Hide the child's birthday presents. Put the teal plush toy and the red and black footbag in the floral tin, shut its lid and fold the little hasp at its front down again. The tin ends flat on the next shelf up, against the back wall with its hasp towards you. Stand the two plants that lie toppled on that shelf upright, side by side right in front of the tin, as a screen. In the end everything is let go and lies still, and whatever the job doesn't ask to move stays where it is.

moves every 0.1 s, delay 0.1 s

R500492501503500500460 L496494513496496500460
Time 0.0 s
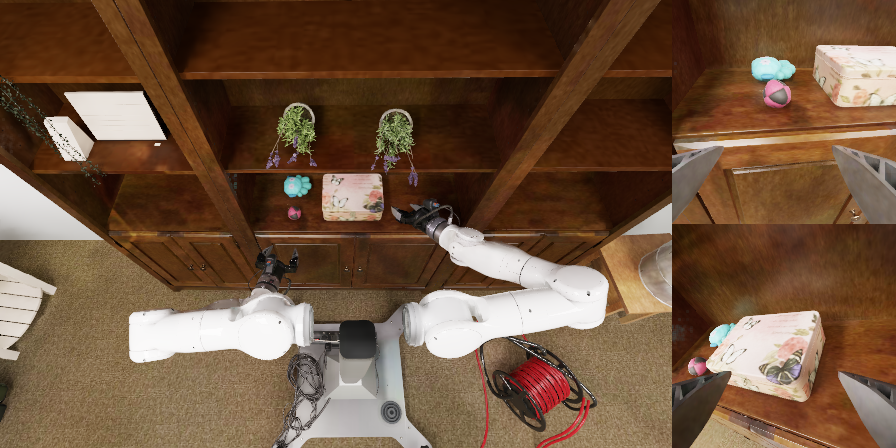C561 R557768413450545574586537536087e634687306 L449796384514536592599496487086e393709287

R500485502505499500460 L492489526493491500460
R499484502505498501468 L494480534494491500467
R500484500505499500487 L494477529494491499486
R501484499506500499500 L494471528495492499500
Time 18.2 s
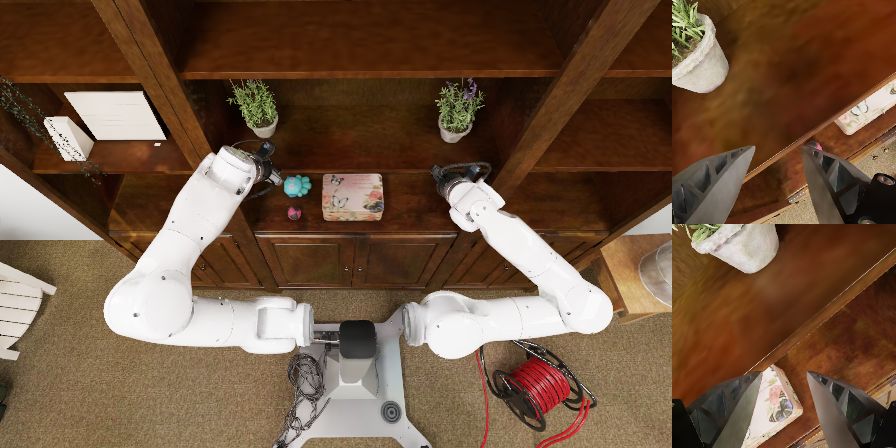C561 R577718408499565576577549459038e636694303 L449708409511574566583531453037e424641283

R489522499499493498500 L499519485500502497500
R490522503500494498500 L499521493500502497500
R487526510501493496500 L498527498501503497500
R485535509500492496500 L497535496500503497500
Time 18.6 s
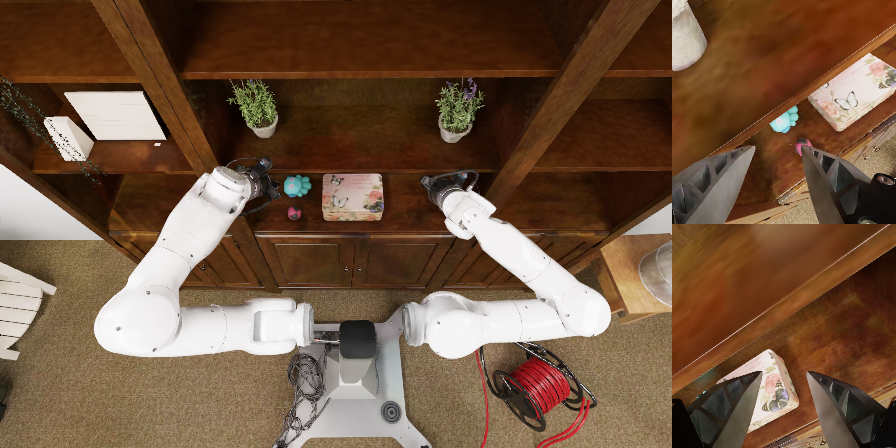C561 R572728409493565576583546469038e636697302 L449717404517572567582527450037e418647279

R489522506500494497500 L498524497
R489523505501495497500 L499524501499501499500
R485526510503494496500 L499528506500501499500
R482534509502494496500 L499535506499501498500
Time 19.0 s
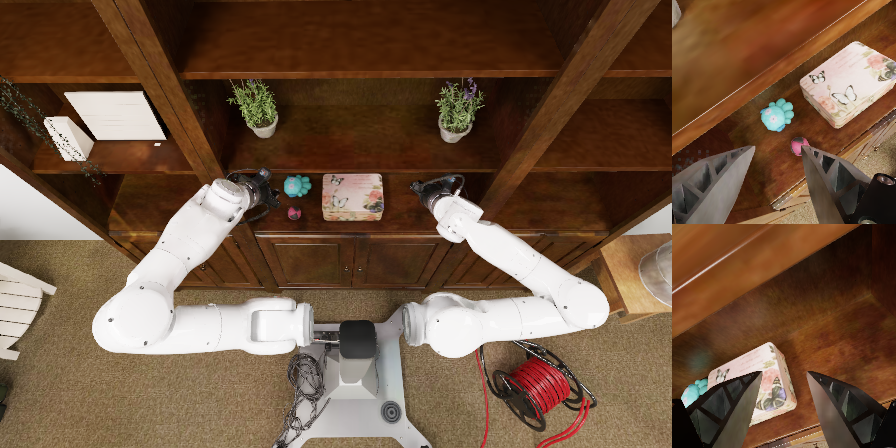C561 R567738413489563577588542478038e636697305 L448727405520571567581526448037e414651281

R487522506502496497500 L500524504
R487522504502496497500 L500523504499499498500
R482525507505496496500 L501527508
R479532505504495495500 L501533507500498498500
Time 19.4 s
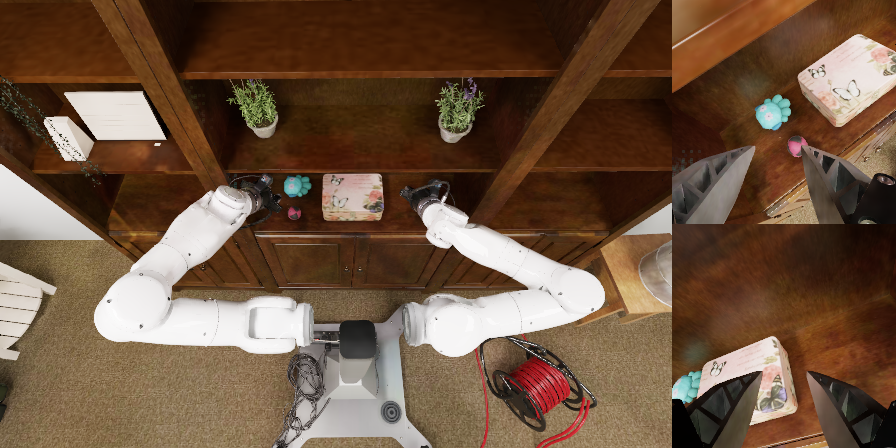C561 R561748416488560579591538486038e634695310 L448738407522571567582524448037e410654287

R484522502502496496500 L501522505
R485521501503497496500e492490523 L502523504499498498500
R482525503506496495500 L502527507500497497500
R478532501506495495500 L503532507499496497500
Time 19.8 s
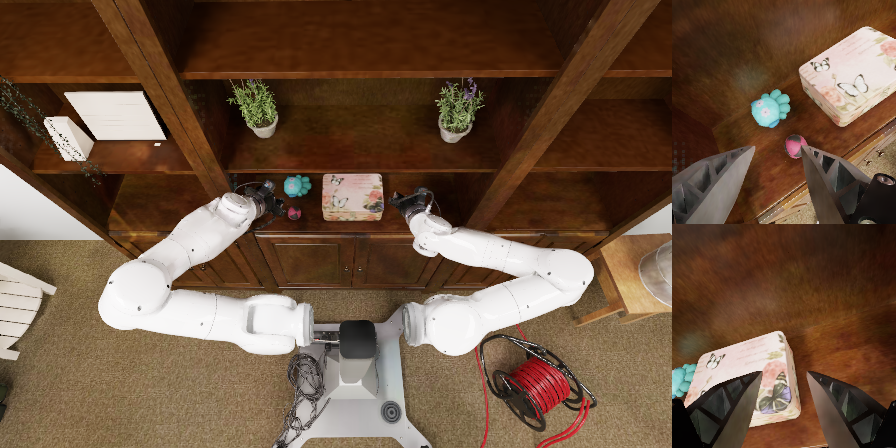C561 R554758418487555582594533493038e631692320 L448749410522570568584522451037e407658294

R485522501504497497500 L502522505499497498500
R485521499504497496500 L503521505500496498500
R481524500507497495500 L503526507500494497500
R476531497506496494500 L505533505499494496500
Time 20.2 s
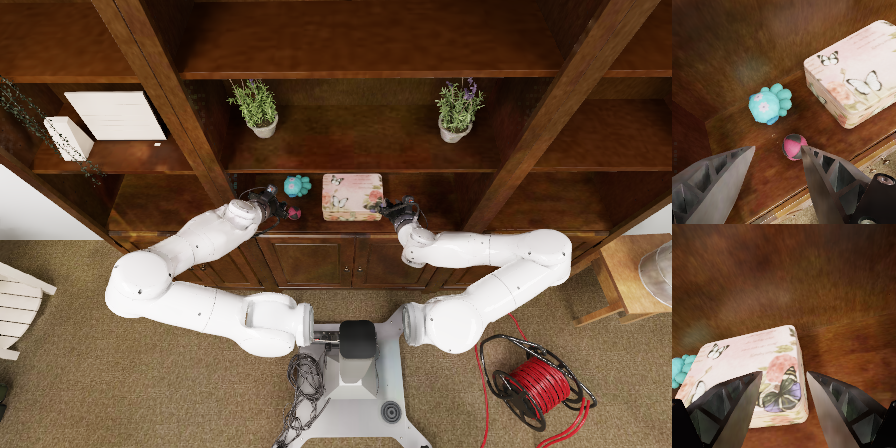C561 R546767418485548586596528501038e624692333 L448759413519570569588519456037e404663302

R485520499504498496500 L504522504500496497500
R484519499505498496500 L504522503499495497500
R480523499507497495500 L504527505500493496500
R475529496507495494500 L505533504499492495500e497522522
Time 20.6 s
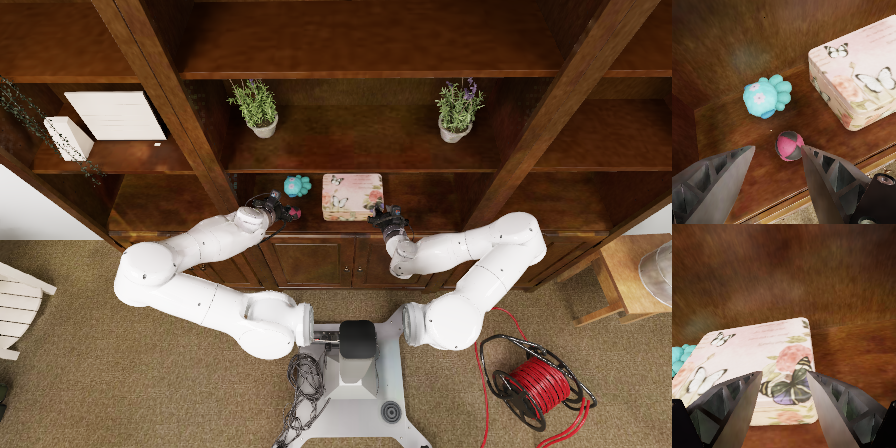C561 R538776417485541590598521507038e613696346 L450769415517569570592515463037e402669309

R485519499505498496500 L504522502499495497500
R485519498505498496500 L504520503500495497500
R480522498508497495500e480539510 L504526504500492496500
R476527495507496494500e482546505 L505533501498491495500
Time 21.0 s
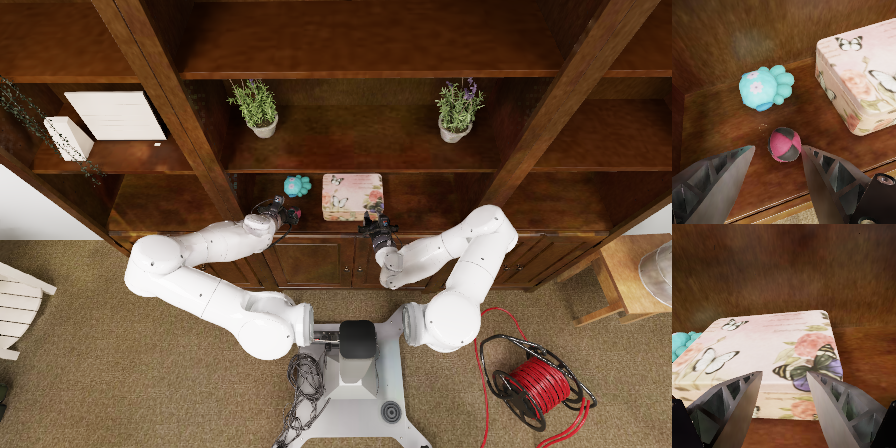C561 R530785416483534593598514513038e601704355 L451780416514568572596509472037e402676317

R486517499505498496500 L505522502499494497500
R486511501505498497500 L503517502500495498500
R488513499505499497500e493529495 L503516503500495497500
R487513497504498497500e498531491 L502517501499496497500
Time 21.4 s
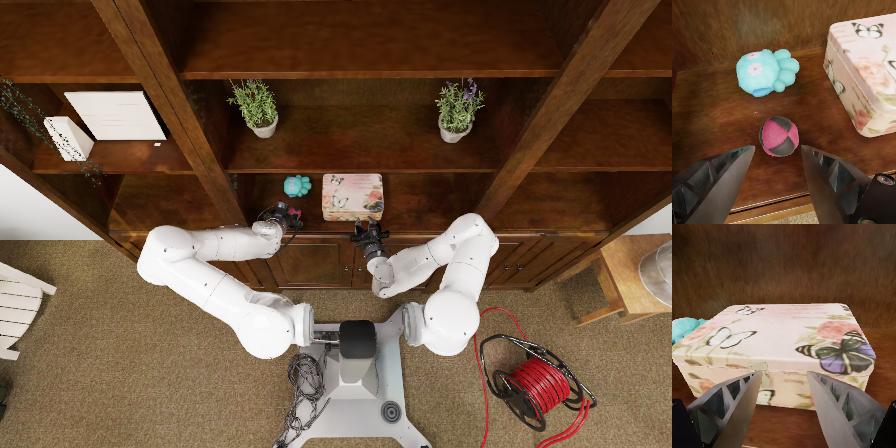C561 R523792414481527594598506518038e595718357 L453789417510568572598504482037e404681325

R493509500503500498500 L502512502500496498500
R493506501503500499500 L501510501500497499500
R492506499502499499500e501518491 L502508500500498499500
R495506500502499498500e506519488 L501507501500498499500
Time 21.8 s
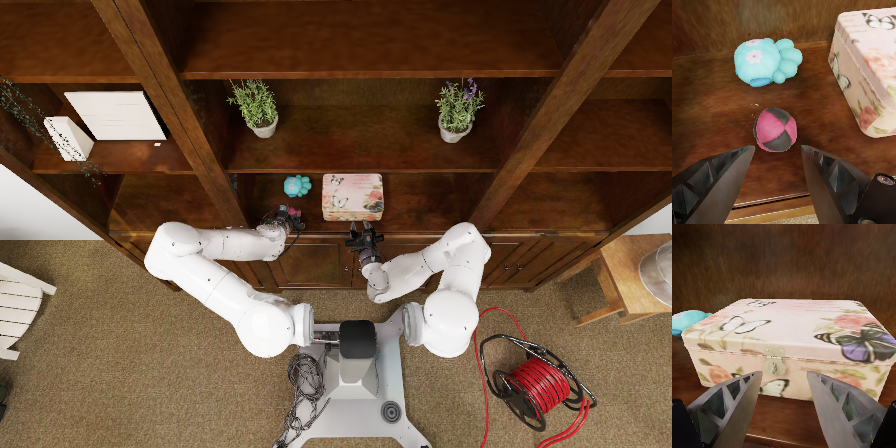C561 R519796413480524595598503520038e593726355 L454794417509568573599502486037e405684329

R498505501 L501507501500498499500
R496504501502499499500 L500507501500498499500
R494504499 L501506500499498499500
R496504499501499499500e504515489 L501504500
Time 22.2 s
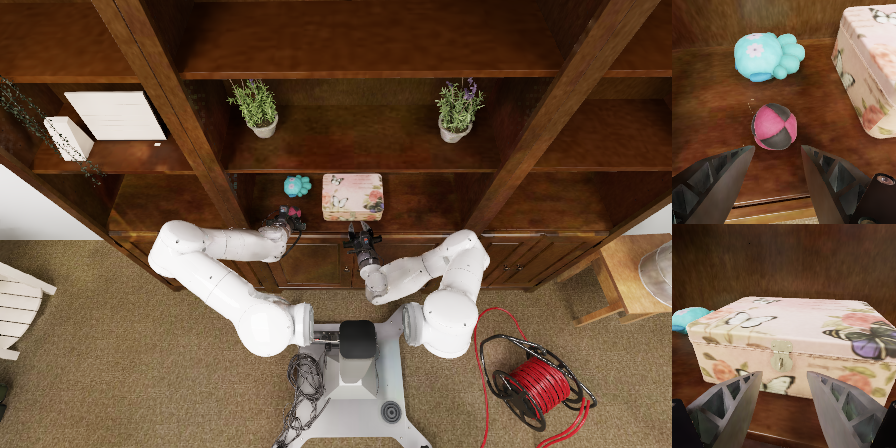C561 R517798413480522595598501521038e594732352 L454797418508568573599500489037e406686331

R498503499e506513489 L501502501
R502501501
R500499502
hold
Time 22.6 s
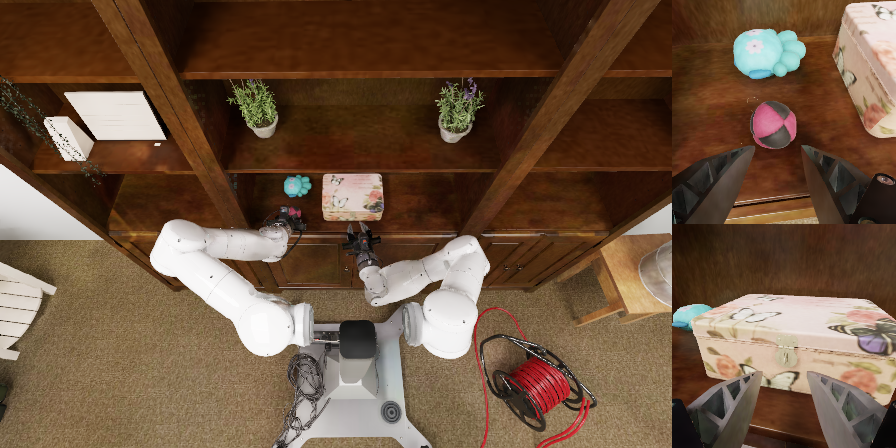C561 R516799413479521595598500521038e595735349 L454798418508569572599500490037e407686332

hold
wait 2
L499500500500499500540
L499500500500500500540
L501500500500500500535
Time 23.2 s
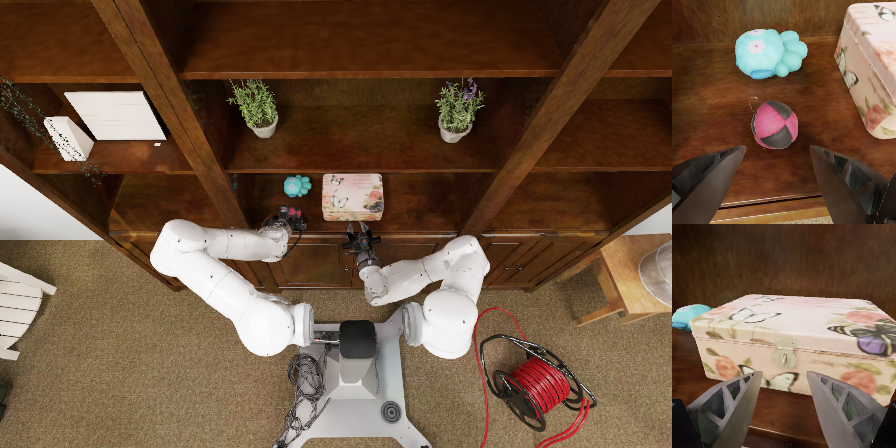C561 R516799413479521596598500521038e595735349 L454798418507569572600500490060e407686332

L500500500500500500516
L500500500500500500506
hold
hold
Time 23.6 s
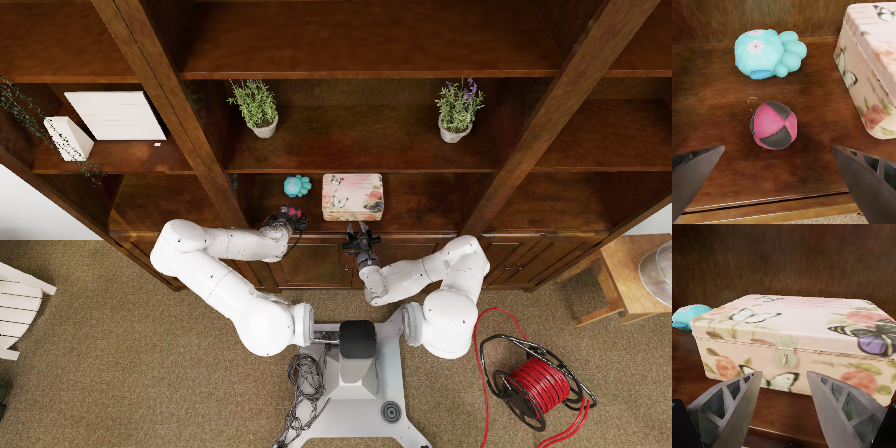C561 R516799413479521596598500521038e594736349 L454798418507569572600500490085e407686333

hold
R498501509505506501500 L498509510
R496503517508512501500 L497517519501499500500
R496503513506509501500 L497512515
R499501513506507501500e488525486 L499510513
R501502514506508501500e488528482 L501511514
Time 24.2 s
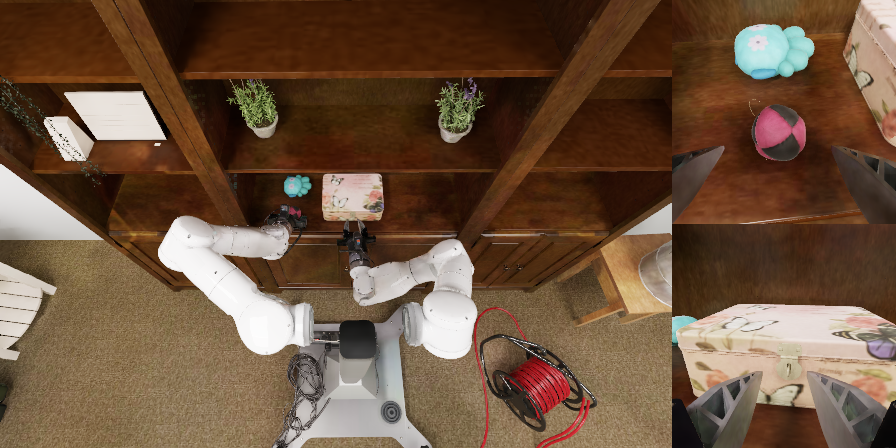C561 R514800418490512599599500510038e585742349 L453803423507568573600500491085e410689337

R500503514505508501500 L500511513
R500499511503505500500 L500506508e512499511
R502500507e500511489 L501505507e512497511
R502500506e505512486 L500505507
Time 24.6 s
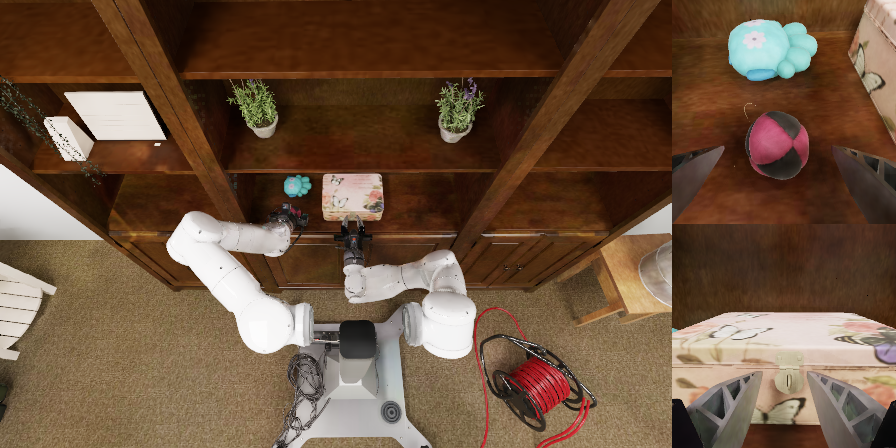C561 R513800422497507600600500503038e581749344 L454806427507568573600500491085e413691341

R504501506 L498506506
R502499506 L500505505
R501500505 L501505505e511499509
R501500506e502510488 L502505506e512498510
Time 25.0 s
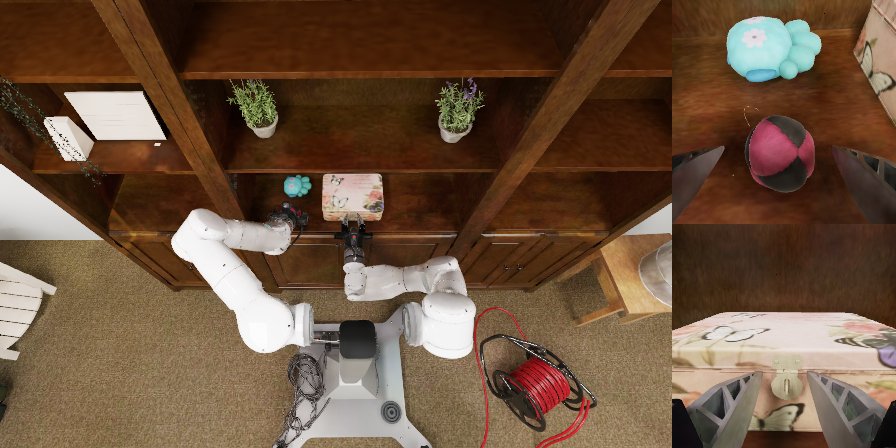C561 R514800424498507600600500502038e582752341 L453809430507568573600500491085e416692344

R501499506e502512485 L499504506
R504501503 L498502503
R503499502
hold
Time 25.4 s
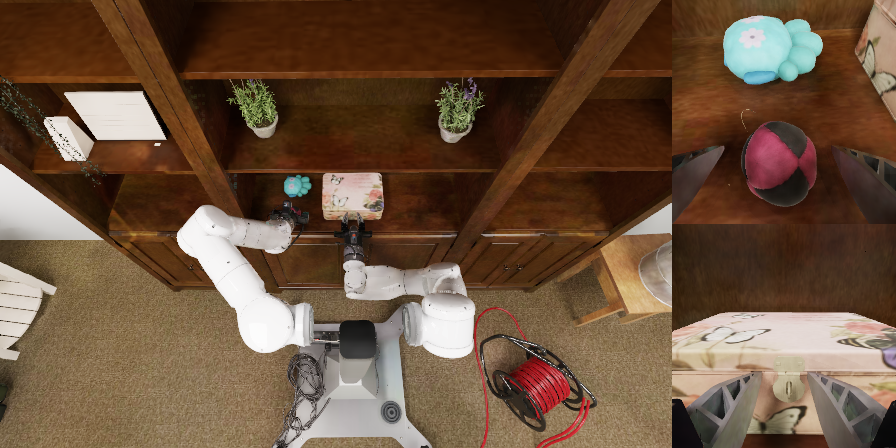C561 R514800426498507600600500502038e583755337 L453810431506568573600500491085e418691346

hold
R501500501501500500462 L501501500500500500460
R501500502501500500462 L501501500500500500460
R501501502500500500477 L500500500500500500466
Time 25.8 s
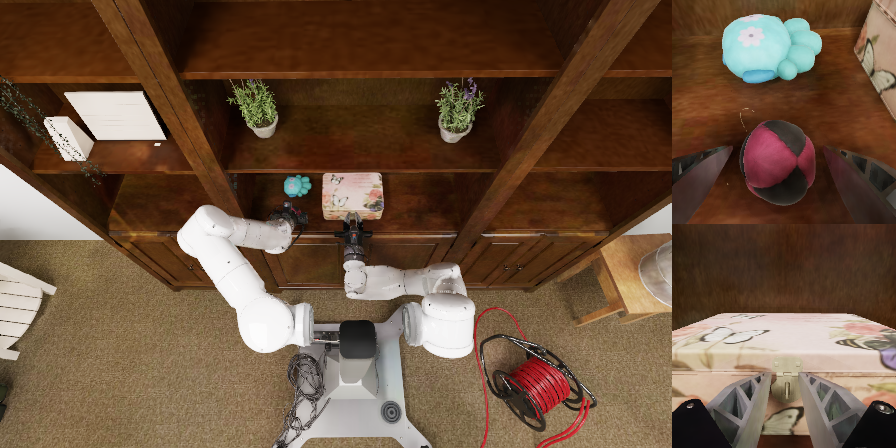C561 R514800426498506600600500502019e583755337 L453810431507568573600500491063e419691346

R500501501500500500488e501507490 L500499501500500500485
R500501501500500500488e501509488 L500500500500500500491e508495505
R501501502500500500488 L500500500500500500492e509494506
L499500500500500500492
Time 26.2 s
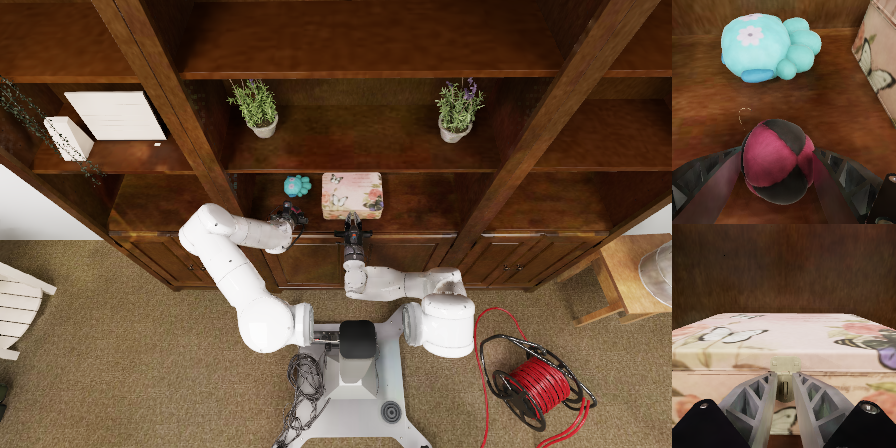C561 R514800427498506600600500502014e583757335 L454810431507568573600500491046e420691347

hold
hold
hold
hold
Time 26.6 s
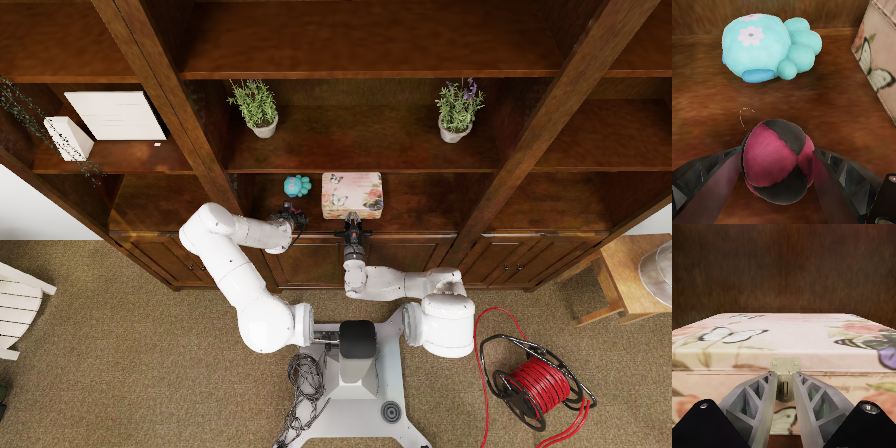C561 R514800427498506600600500502014e583757334 L454810431507568573600500491046e420690347

hold
hold
hold
R505500493492500500490 L506487498
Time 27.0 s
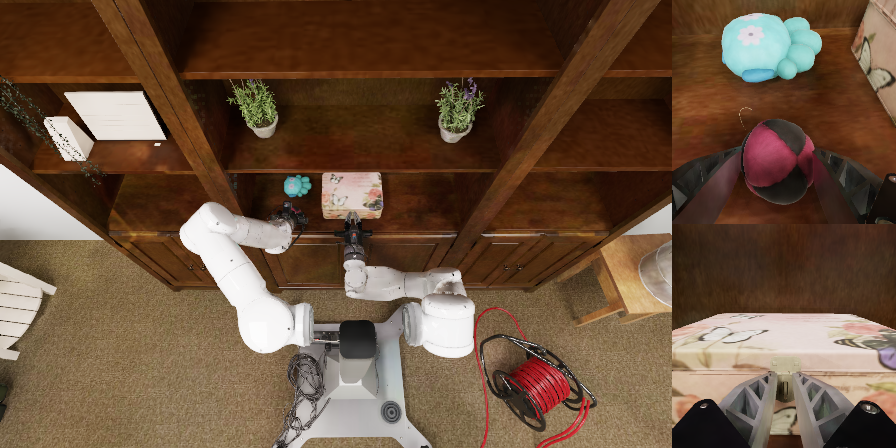C561 R514800427498506600600500502014e584757335 L454810431507568573600500491046e420689347

R509500487484499500490 L513474496
R509499483481498500490 L518468494
R507499482481498501490 L518470493
R507498482481498501490 L518474493
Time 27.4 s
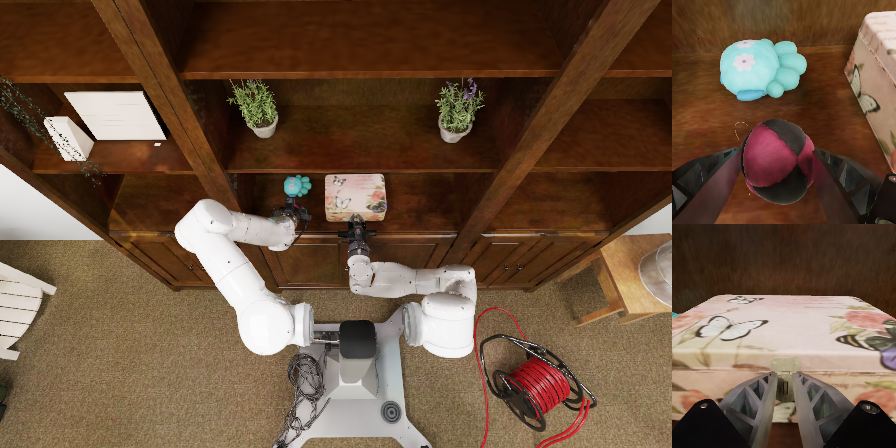C561 R518800423497527596600499504014e593752335 L458800430506568573600500492046e420683346

R507498482481498500490 L519476494
R507497482481498500490e517490498 L517482493
R507497483481498500490e514490499 L518484494
R507495485481499500490 L517486493
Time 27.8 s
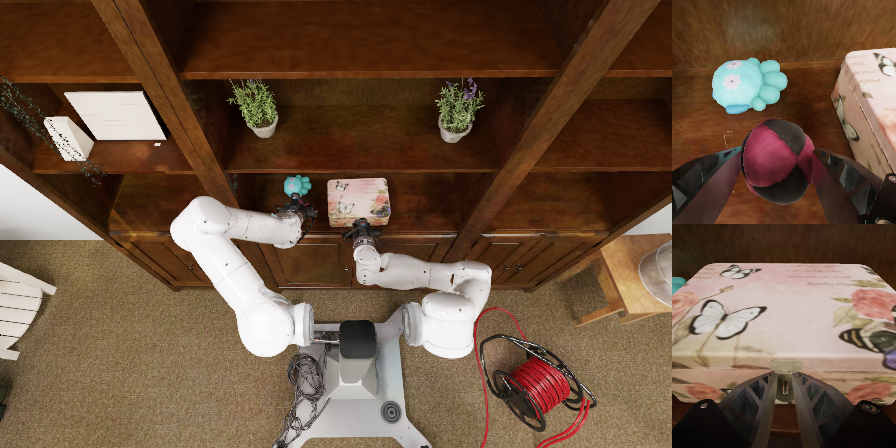C561 R521800416495553584600500506014e601747336 L464791428506568573600500492046e421677344

R507494486482499499490 L518485494
R504484492483499499490 L512490496
R502476498486500500490 L507494498
R500474503491500500490 L503498498
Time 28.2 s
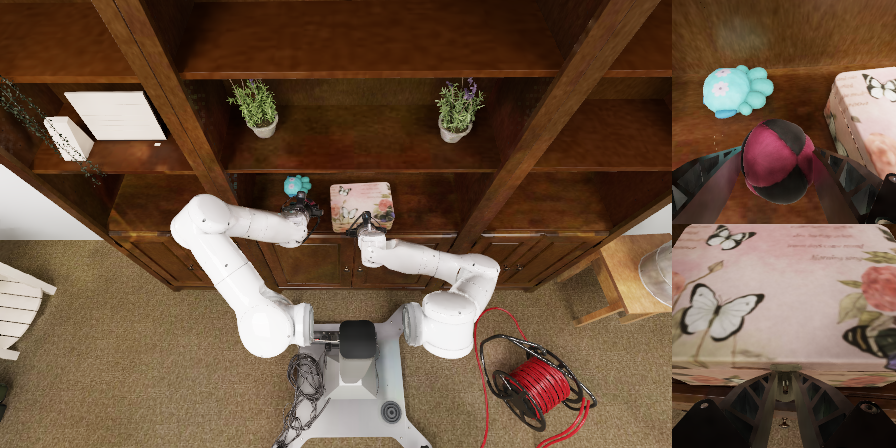C561 R525798411496575566600500507014e603741339 L470787426507568573600499492046e422675343

R499479503493500500490e499479518 L503498499
R498483503494500500490e500476518 L502498499
R499486503496499500490 L501498499
R500491501496499499490 L501499499
